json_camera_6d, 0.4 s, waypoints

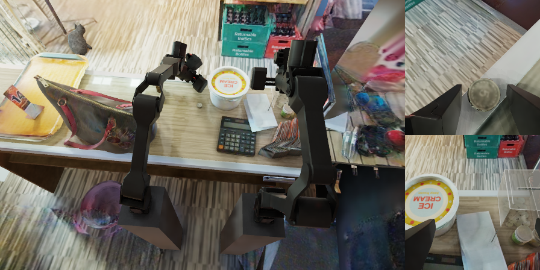R 233 -179 733, 4 -34 94, 100 7 -2, 86. L -18 -262 1095, 52 1 86, 63 67 -39, 37. Camera 833, 1 -50 -87
{"right": {"position": [0.233, -0.179, 0.733], "rotation": [0.057, -0.937, -0.346, 0.998, 0.066, -0.016], "gripper": 0.086}, "left": {"position": [-0.018, -0.262, 1.095], "rotation": [0.576, -0.745, -0.336, 0.635, 0.666, -0.391], "gripper": 0.037}}

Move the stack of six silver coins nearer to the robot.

{"right": {"position": [0.233, -0.179, 0.733], "rotation": [0.057, -0.937, -0.345, 0.998, 0.066, -0.014], "gripper": 0.086}, "left": {"position": [-0.019, -0.261, 1.097], "rotation": [0.581, -0.742, -0.334, 0.632, 0.670, -0.389], "gripper": 0.017}}
